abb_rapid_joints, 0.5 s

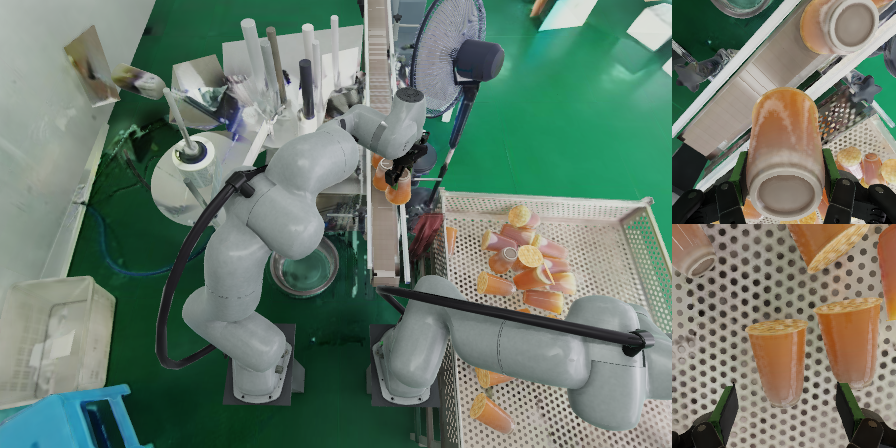R joints -113 47 22 -104 -17 135 -143, -3 -805 -52, 10 20 -97, 88 -48 -1, 87. L joints -30 23 -11 -97 -2 121 -86, 497 -220 203, -5 -7 -100, 74 -67 2, 65. Camera -162 -27 1178, 45 1 -89, 1 -100 -1
T_ROB_R: MoveAbsJ [-112.9,46.5,22.3,-103.7,-16.5,134.7,-143.2], vmax, fine, tool0;
T_ROB_R: g_MoveTo 87.5;
T_ROB_L: MoveAbsJ [-30.3,23.4,-10.5,-97.3,-1.6,121.1,-86.5], vmax, fine, tool0;
T_ROB_L: g_MoveTo 64.8;

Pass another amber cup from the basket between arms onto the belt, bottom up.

T_ROB_R: MoveAbsJ [-112.5,50.8,21.2,-100.2,-20.7,138.5,-144.3], vmax, fine, tool0;
T_ROB_R: g_MoveTo 87.4;
T_ROB_L: MoveAbsJ [-31.6,26.4,-8.0,-96.4,3.5,122.5,-88.0], vmax, fine, tool0;
T_ROB_L: g_MoveTo 43.8;
